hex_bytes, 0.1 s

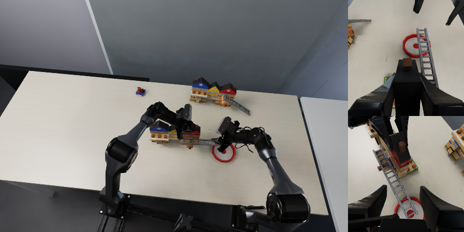R 225 851 411, -52 75 41, 58 -5 81, 56. L 110 887 467, 76 65 -6, -7 -1 -100, 31. Camera 1056, 2 86 51, 100 -3 0

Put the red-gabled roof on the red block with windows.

7EF78C83E82C8387FD6CA800800800800800800CA5
